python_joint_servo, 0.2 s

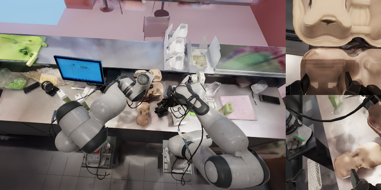R joints 17 -43 -15 -171 41 117 -83, 242 -120 266, -14 72 -68, 87 -23 -43, 83. L joints 27 -19 -70 -144 -6 153 -51, 415 -17 232, 37 0 -93, 18 -98 7, 66. Camera -180 -33 1250, 47 2 -88, 6 -100 2
right.servo_j([0.303, -0.750, -0.268, -2.982, 0.719, 2.037, -1.446])
right.gripper.move(0.083)
left.servo_j([0.466, -0.323, -1.219, -2.517, -0.109, 2.672, -0.895])
left.gripper.move(0.066)

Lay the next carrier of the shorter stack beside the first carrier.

right.gripper.move(0.082)
left.servo_j([0.300, -0.415, -1.063, -2.511, -0.194, 2.560, -0.828])
